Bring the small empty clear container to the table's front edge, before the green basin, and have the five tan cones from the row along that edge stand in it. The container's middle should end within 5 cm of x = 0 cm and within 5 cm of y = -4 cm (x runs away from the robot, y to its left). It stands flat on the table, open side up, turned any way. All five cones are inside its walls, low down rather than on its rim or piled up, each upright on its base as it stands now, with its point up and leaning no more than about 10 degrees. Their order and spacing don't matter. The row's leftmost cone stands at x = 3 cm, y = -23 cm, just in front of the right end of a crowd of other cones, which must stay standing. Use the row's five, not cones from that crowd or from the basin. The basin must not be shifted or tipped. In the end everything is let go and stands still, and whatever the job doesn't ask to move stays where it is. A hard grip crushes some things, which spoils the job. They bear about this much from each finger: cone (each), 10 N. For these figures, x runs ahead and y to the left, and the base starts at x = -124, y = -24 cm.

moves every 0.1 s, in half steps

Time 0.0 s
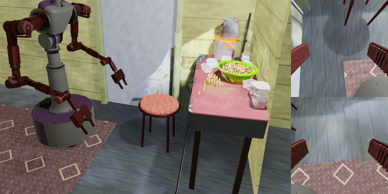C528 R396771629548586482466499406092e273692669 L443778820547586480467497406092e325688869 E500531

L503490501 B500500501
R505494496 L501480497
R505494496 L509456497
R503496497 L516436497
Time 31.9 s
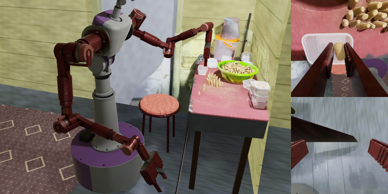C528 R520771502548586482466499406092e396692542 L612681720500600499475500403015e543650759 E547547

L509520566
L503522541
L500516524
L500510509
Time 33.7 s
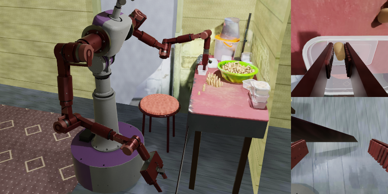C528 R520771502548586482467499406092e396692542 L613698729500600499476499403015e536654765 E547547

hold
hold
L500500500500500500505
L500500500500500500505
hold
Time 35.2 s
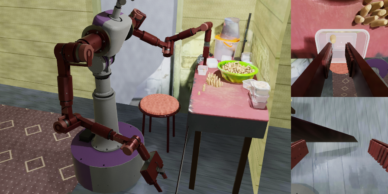C528 R520771502548586482467499406092e396692542 L611681723500600500476500403020e542650761 E547547

L480488389498508499500
L476500373500508500500
L475500371500506500500
L474502368500508500500
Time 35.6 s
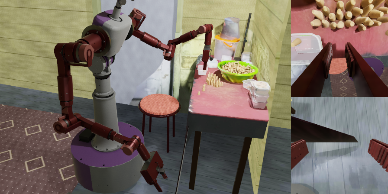C528 R520771503548586482467499406092e397692542 L606681697500600499471499404020e546652747 E547547

L474502368500508500500e521494428
L476506378500506500500e518492433
L480510389500506500500
L486524418
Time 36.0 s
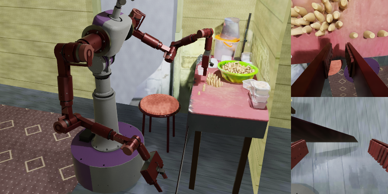C528 R520771502548586482467499406092e397692542 L601683672500600499467499406020e549651733 E547547

L489534444
L495530469
L497522483
L499510493
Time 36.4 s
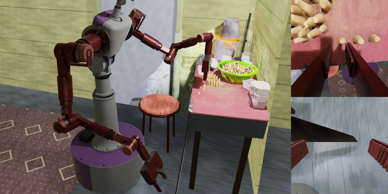C528 R520771502548586482466499406092e396692542 L601687666500600499467499406020e549653728 E547547

L499502497
hold
hold
L499514497500500500505
L498528495500500500505
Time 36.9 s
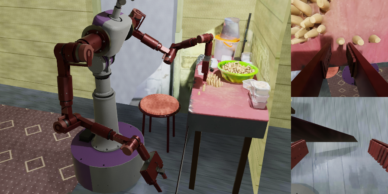C528 R520771502548586482466499406092e396692542 L601689665500600499467499406023e548653728 E547547

L498540495
L499548493
L498536495
L499522497
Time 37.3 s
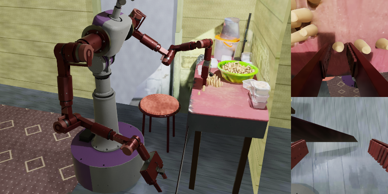C528 R520771502548586482466499406092e396692542 L601697664500600499467499406024e546656728 E547547

L500510500
hold
hold
hold
L500500500500500500495
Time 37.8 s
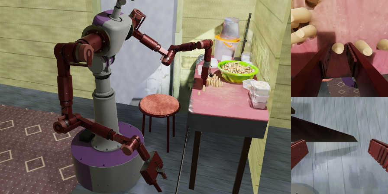C528 R520771502548586482466499406092e396692542 L601698664500600499467499406023e546656728 E547547

L500500500500500500495
L500502500500500500495
L500502500500500500495
L500500500500500500495
